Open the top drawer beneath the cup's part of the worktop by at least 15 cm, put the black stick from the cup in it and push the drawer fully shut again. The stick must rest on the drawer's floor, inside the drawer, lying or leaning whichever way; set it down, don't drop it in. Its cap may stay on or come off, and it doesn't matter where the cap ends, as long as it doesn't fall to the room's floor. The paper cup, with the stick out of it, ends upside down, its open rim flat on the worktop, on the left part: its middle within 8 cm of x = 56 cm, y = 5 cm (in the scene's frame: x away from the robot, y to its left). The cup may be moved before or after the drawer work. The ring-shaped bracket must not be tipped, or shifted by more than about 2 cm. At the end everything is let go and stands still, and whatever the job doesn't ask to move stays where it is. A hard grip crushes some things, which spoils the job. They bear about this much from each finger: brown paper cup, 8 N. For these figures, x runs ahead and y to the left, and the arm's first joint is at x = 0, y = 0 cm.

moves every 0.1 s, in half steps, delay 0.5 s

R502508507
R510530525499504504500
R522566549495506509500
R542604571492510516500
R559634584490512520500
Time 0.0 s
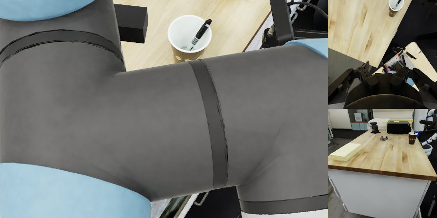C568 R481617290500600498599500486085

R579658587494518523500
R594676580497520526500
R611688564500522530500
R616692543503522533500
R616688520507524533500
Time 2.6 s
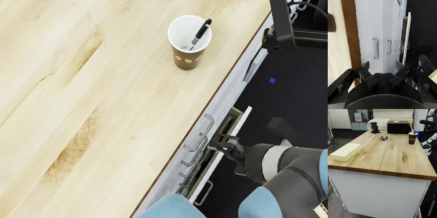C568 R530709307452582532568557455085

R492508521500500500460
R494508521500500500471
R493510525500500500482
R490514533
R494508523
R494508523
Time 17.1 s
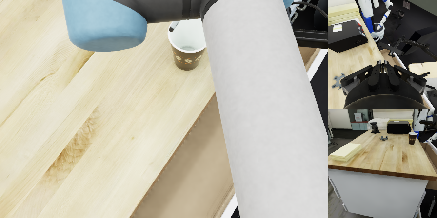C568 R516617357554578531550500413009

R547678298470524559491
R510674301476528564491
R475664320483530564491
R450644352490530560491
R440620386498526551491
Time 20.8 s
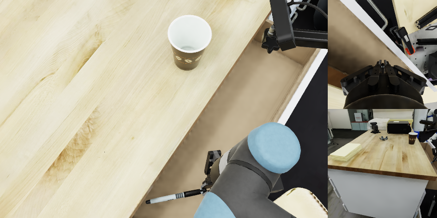C568 R521710289476597496517500402009

R479526509
R480524508
R483524506
R485524505
R487522506
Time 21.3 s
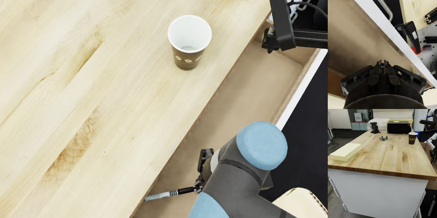C568 R517714291476597496517500402009

R488520504
R488516504
R493516502
R496516500
R496516499
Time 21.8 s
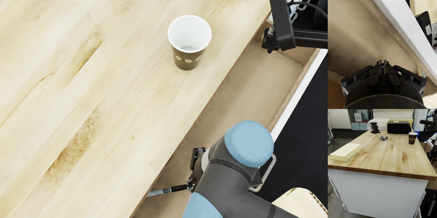C568 R514720293476597496517500402009

R496514499
R496512499
R496510499
R496510499
R496510499
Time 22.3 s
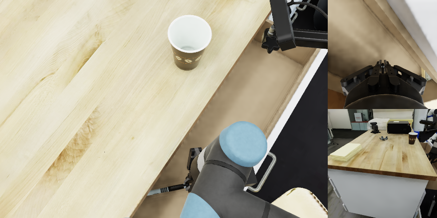C568 R513723294476597496517500402009

R497508497
R497508497
R497506497
R498506499
R496506499
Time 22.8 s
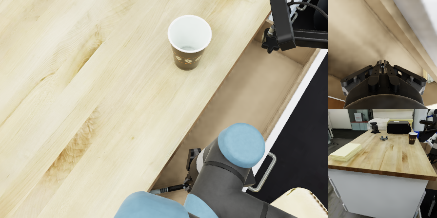C568 R513725294476597496517500402009

R496508499
R496508499
R499506497
R499504497
R499504497
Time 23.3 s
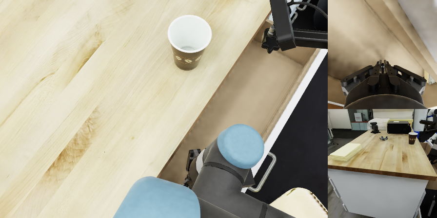C568 R513726294476597496517500402009

R498506499
R498506499
R499506497
R499504497
R499504497
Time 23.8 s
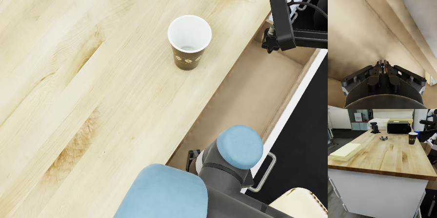C568 R513728294476597496517500402009

hold
hold
hold
hold
R498500499500500500514
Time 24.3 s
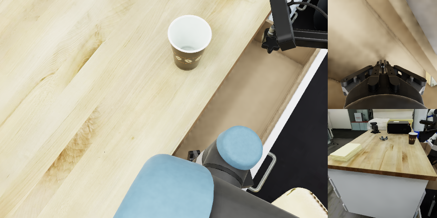C568 R513728294476597496518500402009

R498498499500500500513
R498496499500500500513
hold
R500480500
R500462500
R507422498
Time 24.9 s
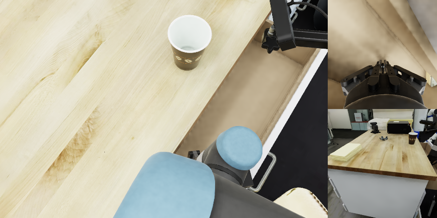C568 R512729294476597496517500402019

R511394498
R524376498
R533378497
R548388497502492494500
R557394496503484491500
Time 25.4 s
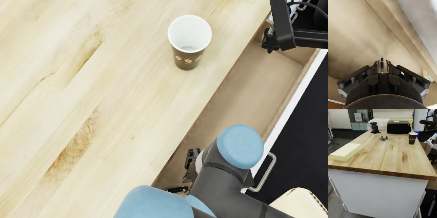C568 R512723293475597495518499402022

R562410493506472485500
R563422491508466484500
R561432491507462481500
R561432491507462481500
R540456496505476487500
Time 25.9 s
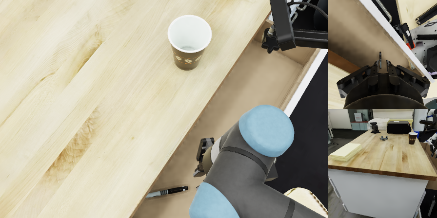C568 R520697291478597495522500402022

R520478499504490495500
R504496501
R502496501
hold
hold
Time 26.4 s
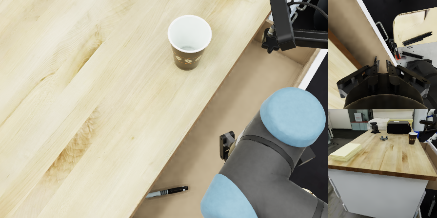C568 R532682289492600495547500412022

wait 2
R504500501
R509508505501494503500
R519516511504488508500
R529526515506484513500
R537534516509482516500
R543542516511478517500
R549546518515474518500
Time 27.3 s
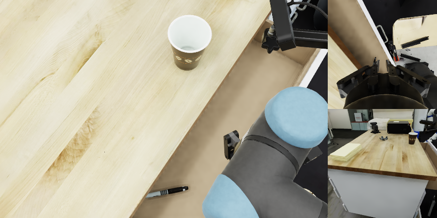C568 R533682290492600496548501412022

R554548516519474518500
R557548513523474517500
R557546508524474515500
R555544508525476513500
R552540504526478510500
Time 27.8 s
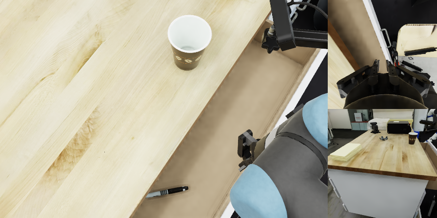C568 R542689294481598501560513421022

R546536502525482507500
R539530499522486504500
R529522498516490504500
R518514498510494502500
R507508498
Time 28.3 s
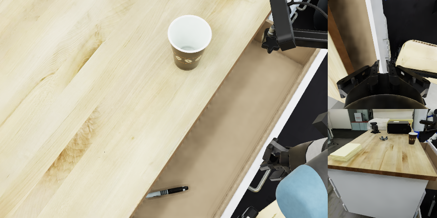C568 R555698296468594515572534439022

R500504500
R496504499
R496504499
R496502499
hold
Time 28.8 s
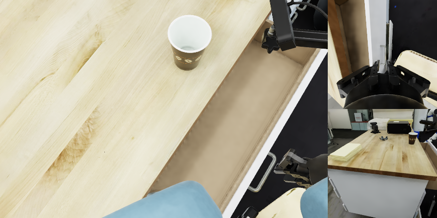C568 R562702296465591523575542449022

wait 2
R499514502
R497524501
R497532503
R495530502
R495532502
R493532502
R492532504
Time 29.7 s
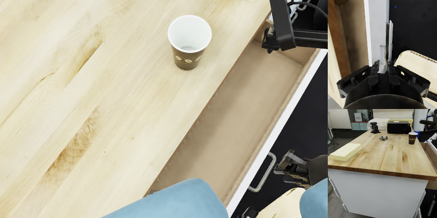C568 R561704296465591523575542449022

R492532504
R494528504
R492526505
R489528507
R490520505
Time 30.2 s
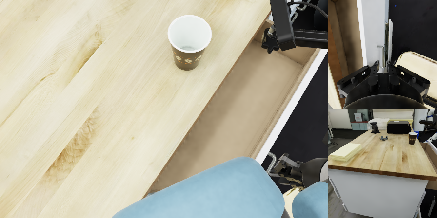C568 R561711296465591523575542449022

R490522505
R489522507
R489524507
R492518505
R492512504
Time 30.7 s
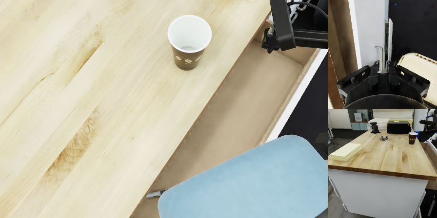C568 R559718297465591523575542449022

R492512504
R492506505500500500493
R492504505500500500493
R486500508500500500494
R486500508
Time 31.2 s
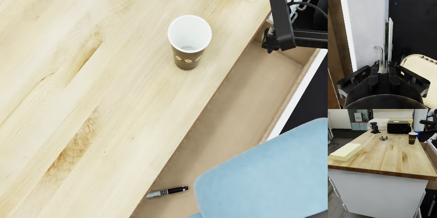C568 R558722298465591523575542449022

R483500511
R484500509
R477500515501498503500
R472500517502498505500
R469500520504500506500
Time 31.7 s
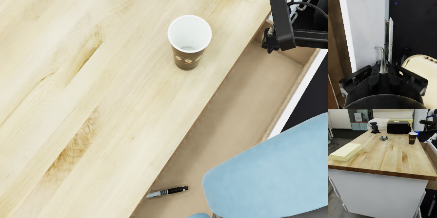C568 R556723300465591524575542449015

R469498520504500506500
R469498520
R469498520502498505500
R479500516
R477500515502500505500
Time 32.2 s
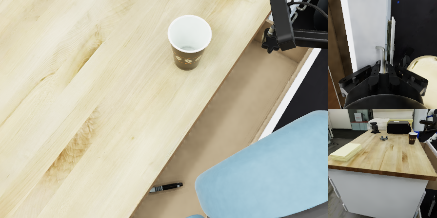C568 R551723303463590524575544450015

R477500517503500503500
R471498521504500506500
R471498521504500506500
R469498520504500506500
R469498520
